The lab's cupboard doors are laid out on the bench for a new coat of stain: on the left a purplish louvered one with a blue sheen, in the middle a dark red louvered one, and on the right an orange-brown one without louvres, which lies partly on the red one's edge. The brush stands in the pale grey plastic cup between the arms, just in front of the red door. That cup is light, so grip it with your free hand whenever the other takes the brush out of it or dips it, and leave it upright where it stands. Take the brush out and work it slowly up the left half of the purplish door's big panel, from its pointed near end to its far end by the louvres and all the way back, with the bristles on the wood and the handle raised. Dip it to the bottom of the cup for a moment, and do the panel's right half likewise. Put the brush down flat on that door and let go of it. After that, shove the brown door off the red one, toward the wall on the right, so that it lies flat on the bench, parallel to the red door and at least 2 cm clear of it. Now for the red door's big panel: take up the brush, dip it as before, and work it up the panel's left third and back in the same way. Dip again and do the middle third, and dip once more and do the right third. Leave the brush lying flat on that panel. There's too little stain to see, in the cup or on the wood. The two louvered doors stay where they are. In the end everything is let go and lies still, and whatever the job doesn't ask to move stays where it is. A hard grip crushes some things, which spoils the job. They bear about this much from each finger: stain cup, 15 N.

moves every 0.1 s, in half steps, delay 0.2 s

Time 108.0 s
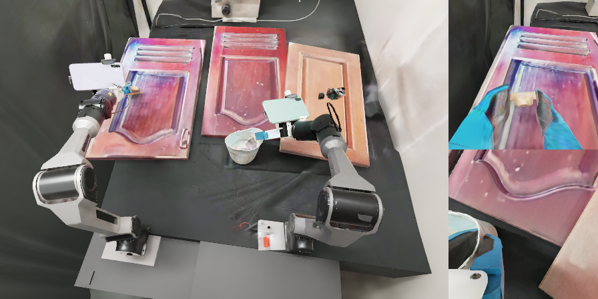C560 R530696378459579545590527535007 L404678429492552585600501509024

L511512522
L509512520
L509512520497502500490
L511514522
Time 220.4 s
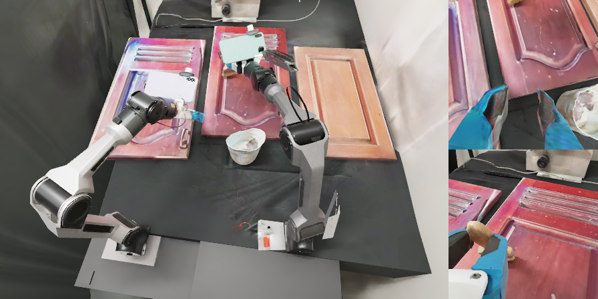C560 R508677459478546586597499526026 L479677389534577554593482468029

R511514519498502499490
R511514519
R510512523500502500490
R511512524
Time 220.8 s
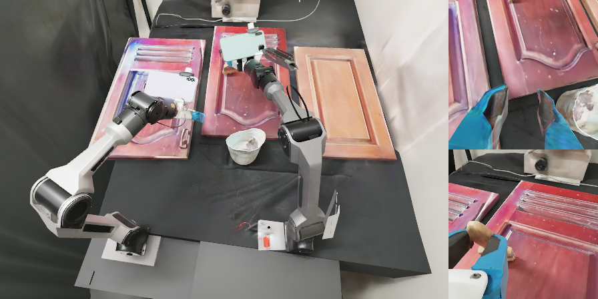C560 R508677462478545586597499525026 L479677389534577554593482468029

R511512524500504500490
R511512524
R509512518
R509512518498502499490
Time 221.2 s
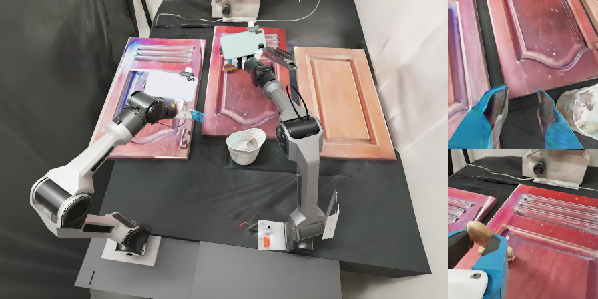C560 R508677466479544587597499524026 L479677389534577554593482468029

R511512519500502500490
R512512523
R513512526500502500490
R513512526500504500490
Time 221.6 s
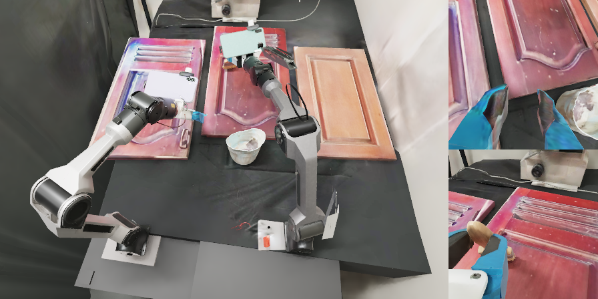C560 R509677470479542588597498524026 L479677389534577554593482468029

R511512524
R511512524500502500490
R511512524501502498490
R512512523
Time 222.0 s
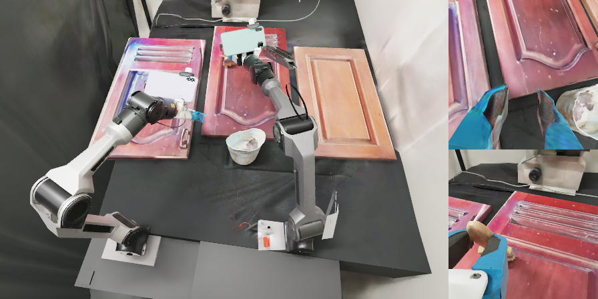C560 R509677473480541589597499523026 L479677389534577554593482468029

R511510524502502501490
R513510526
R513510526500504500490
R511510524502504501490
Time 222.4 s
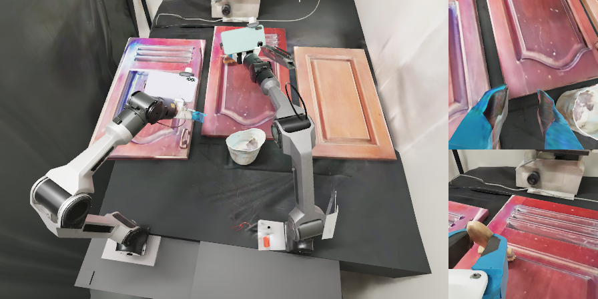C560 R509677477480538590597498523026 L479677389534577554593482468029

R511510522
R510510523503502500490
R513510526
R513510526503502500490
